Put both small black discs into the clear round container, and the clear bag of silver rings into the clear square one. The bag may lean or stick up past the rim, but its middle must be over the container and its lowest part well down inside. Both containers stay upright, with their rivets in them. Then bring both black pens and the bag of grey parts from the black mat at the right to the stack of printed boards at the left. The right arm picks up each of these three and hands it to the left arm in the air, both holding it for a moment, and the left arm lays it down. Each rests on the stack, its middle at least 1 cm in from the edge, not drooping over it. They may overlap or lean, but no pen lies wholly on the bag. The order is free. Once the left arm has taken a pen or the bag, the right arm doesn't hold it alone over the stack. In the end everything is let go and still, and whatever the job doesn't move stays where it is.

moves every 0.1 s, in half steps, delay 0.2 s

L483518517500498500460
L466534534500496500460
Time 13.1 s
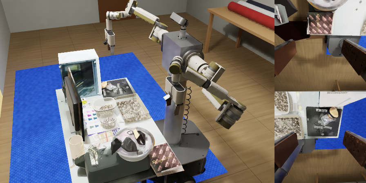C534 R444726722499600503466497594084 L548723531499600500463499593084

L453550551498496499466
L444558560499496497480
L440564565499496497492
L435568568498496499500
L434570569499496497500
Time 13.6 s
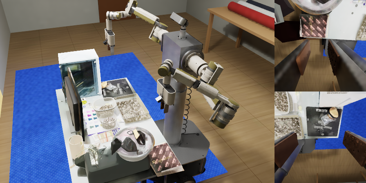C534 R444726722499600503466497594084 L534736545499600501457499590030

L436568568499496497500
L436570570498496499500
L436570570498496499500
L436574568501496498500
L438578564501496498500
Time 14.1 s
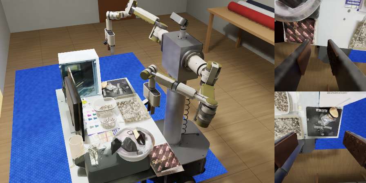C534 R444726722499600503466497594084 L516755564499600500453500588029

L442580560498494499500
L442584560498494499500
L446592555499494497500
L450598550499494497500
L457602542500494500500
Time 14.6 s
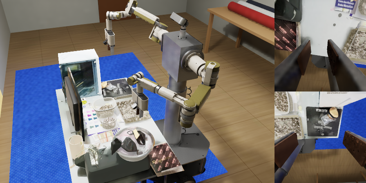C534 R444726722499600503466497594084 L499777579500600500447500585029

L460606534500494500500
L466604528499496497500
L469606525498496499500
L479592516
L488578510
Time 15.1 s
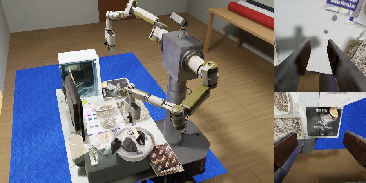C534 R444726722499600503466497594084 L488805588500600499442500582029

L492554504
L496540500
L496520499
L499504497
hold
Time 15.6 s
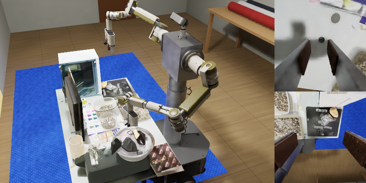C534 R444726722499600503466497594084 L486819590500600499442501581029

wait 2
L496512499
L494526500
L496528500
L496524500501500498500
L496512500
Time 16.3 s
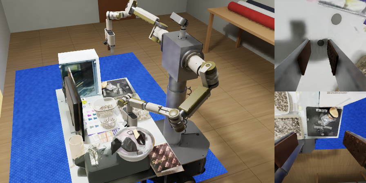C534 R444726722499600503466497594084 L485823590500600499442501581029

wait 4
L501502498
L502504501
L502504501
hold
L500504500
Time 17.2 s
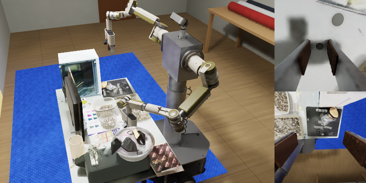C534 R444726722499600503466497594084 L484825590501600500442501581029

L500506500
L500506500
L500500500
L500500500
L500498500
L501496498
hold
L500500500500500500481
L500502500500500500481
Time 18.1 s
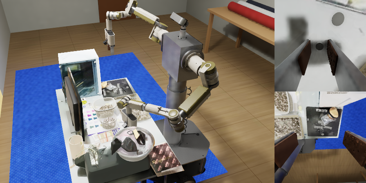C534 R444726722499600503466497594084 L484825590501600500442501581029

L500482500500500500493
L500462500
L498442499
L498430499
L498456499500500500506
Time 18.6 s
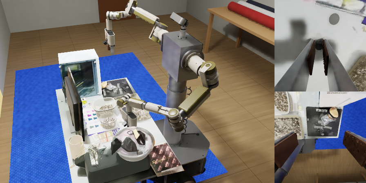C534 R444726722499600503466497594084 L484818590501600500442501582013

L498490499
hold
hold
L488476504501502503500
L477450511500502504500
L456436522499504508500
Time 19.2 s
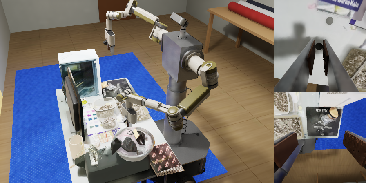C534 R444726722499600503466497594084 L483811591500600500442500582013

L436434534500506511500
L419456545501506509500
L405476550501506509500
L401490555501504509500
L400494557501504509500
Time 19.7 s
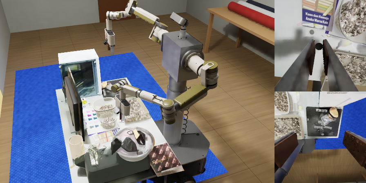C534 R444726722499600503466497594084 L466798599493600500446496584013

L415520552501506509500
L428546544502504507500
L463564525
L491568512
L500554504
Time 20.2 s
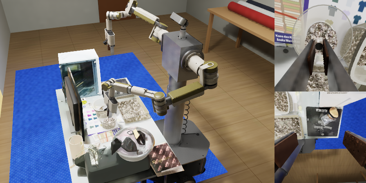C534 R444726722499600503466497594084 L445805611486599502449491586013

L502540501
L502520501
L502506501
hold
hold
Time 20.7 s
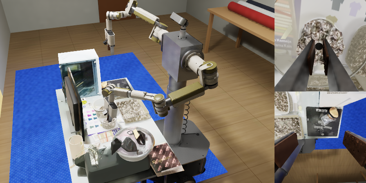C534 R444726722499600503466497594084 L445814611487599502449491586013

L500500500500500500516
L500500500500500500516
L500500500500500500506
hold
hold
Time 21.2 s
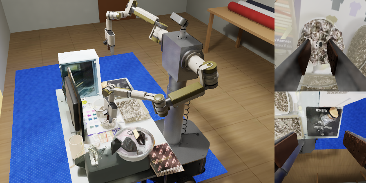C534 R444726722499600503466497594084 L445814611487599502449491586028

hold
L500466500499502497500
L500434500498504495500
L522420480498506493500
L548422462497508490500
L575462436498506489500
L594498424499506491500
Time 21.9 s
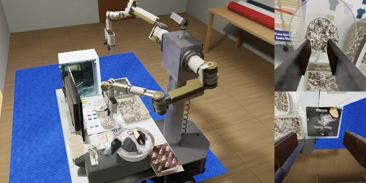C534 R444726722499600503466497594084 L451799607492600501453496588028

L595536422497506490500
L585560431497504490500
L553578460500502494500
L523584479
L511568493
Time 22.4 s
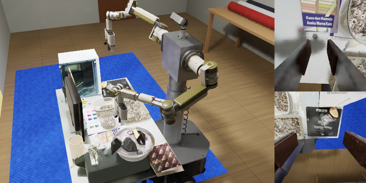C534 R444726722499600503466497594084 L472809591500600499457501590028

L504550500
L502524501
L502506501
hold
hold
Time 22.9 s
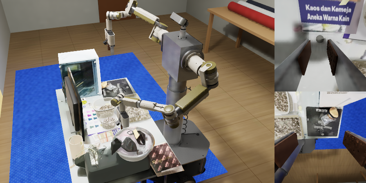C534 R444726722499600503466497594084 L473820590501600500457501590028

L499510502
L497522501
L497522501
L498520499
L500510500
hold
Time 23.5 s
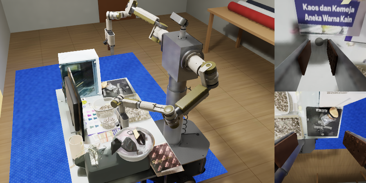C534 R444726722499600503466497594084 L472824590501600500457500590028

hold
hold
L498502499499498502500
L498504499
L500504500
L500504500
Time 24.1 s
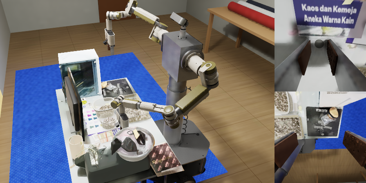C534 R444726722499600503466497594084 L472824590500600499457501590028

L500506500
L500506500
L500504500
L500504500
L500506500
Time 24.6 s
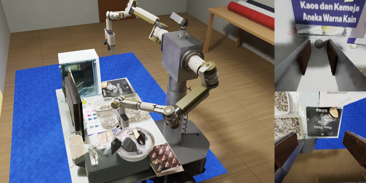C534 R444726722499600503466497594084 L472825590500600499457500590028

L500500500
L500500500
L500500500
L500498500
L501496498
hold
L500500500500500500482
L500502500500500500482
L500482500500500500494
L500464500
L498442499500500500495
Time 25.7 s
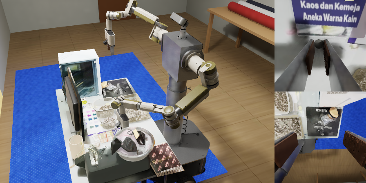C534 R444726722499600503466497594084 L472824590500600500457500590016

L498428499500500500495
L496456499499500502506
L496488499
hold
hold
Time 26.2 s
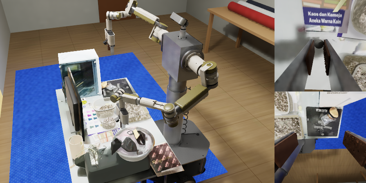C534 R444726722499600503466497594084 L472813590500600500457500590016

L491474507501492503500
L483446513502482505500
L459434525504474508500
L439434537505468510500
L420454554505466510500
L409478560503468510500
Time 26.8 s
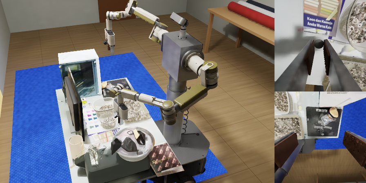C534 R444726722499600503466497594084 L465801595495600501440496580016

L416512561503472510500
L425540553504476508500
L462560535503488503500
L490570516
L500556504
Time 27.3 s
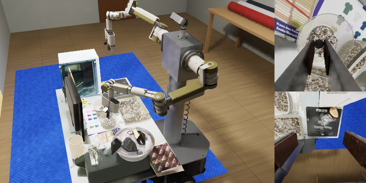C534 R444726722499600503466497594084 L445805608486599503424488564016

L501538503
L502520501
L502506501
hold
hold
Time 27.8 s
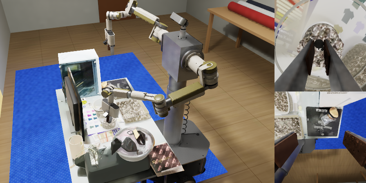C534 R444726722499600503466497594084 L445814608487599502423488563016

L500500500500500500514
L500500500500500500513
L500500500500500500505
hold
hold
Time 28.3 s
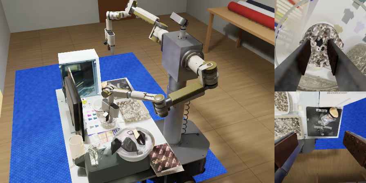C534 R444726722499600503466497594084 L445814608487599502423488563029

hold
L500470500493496502500
L498440499488492504500
L491424478483490506517
L487422448476484508517
L480456416476484508500
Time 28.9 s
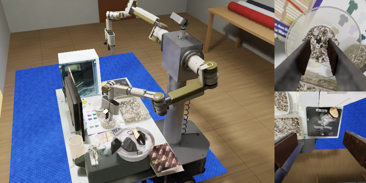C534 R444726722499600503466497594084 L445804606485599494420492560041

L476492393478486509500
L476508380478484507500
L477512383479484505500
L477516383478484507500
L479520384478486507500
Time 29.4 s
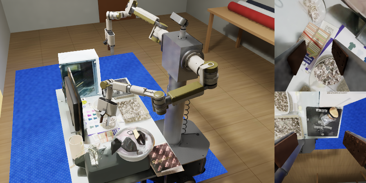C534 R444726722499600503466497594084 L438800579481593470413498549046

L481540397481488506500
L480560410483488505500
L486568439491494501500
L490566462
L495552479
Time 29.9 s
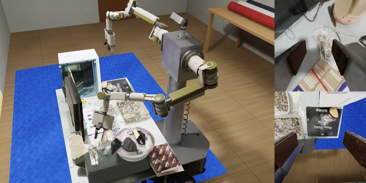C534 R444726722499600503466497594084 L433811553480586453408500539046

L499540487
L498520495
L501506498
hold
hold
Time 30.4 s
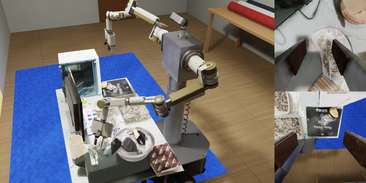C534 R444726722499600503466497594084 L432820550481586454408501539046

hold
L500502500
L498504499
L498504499502500501500
L500504500
L500506500
L501506498
L500504500
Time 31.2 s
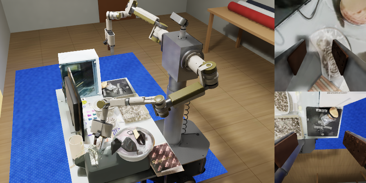C534 R444726722499600503466497594084 L432820550480587454408500539046

L500506500
L500506500
L500506500
L500504500
L500504500
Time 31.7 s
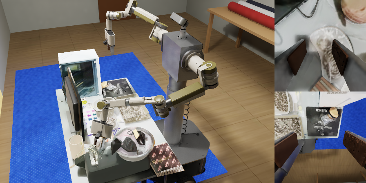C534 R444726722499600503466497594084 L432822550480587454408500539046

L502506501
L500500500
L500500500
hold
hold
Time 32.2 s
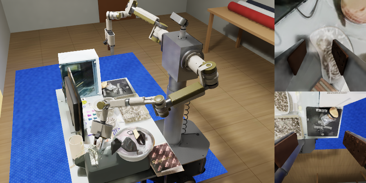C534 R444726722499600503466497594084 L431822550480586454408500539046

L507504486
L512506473
L515506459
L519504449
L500500500500500500500
L500500500500500500500
L503510510
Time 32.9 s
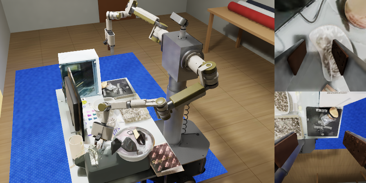C534 R444726722499600503466497594084 L433822542479586454408498540046

L498500510
L500498504
L502498501
hold
hold
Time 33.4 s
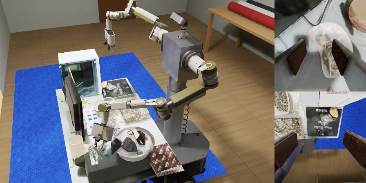C534 R444726722499600503466497594084 L433822544479586454408499539046

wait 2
L509500499
L515500499
L511502498
L511502498
L514502497
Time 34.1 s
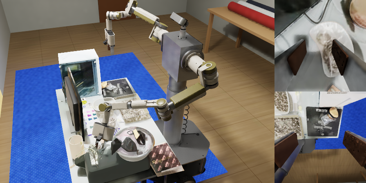C534 R444726722499600503466497594084 L435822544479587454408499540046

L514502497
L512500496
L510500497
L510500497
L509502499
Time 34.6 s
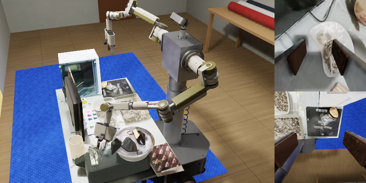C534 R444726722499600503466497594084 L438822544479586454408499540046

L509502499
L507500498
L508500496
L507502498
L507502498
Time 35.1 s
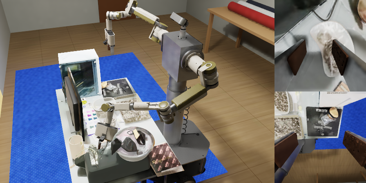C534 R444726722499600503466497594084 L440822544479586454408499540046

L507500498
L504500500
L504502500
L504502500
L505500498
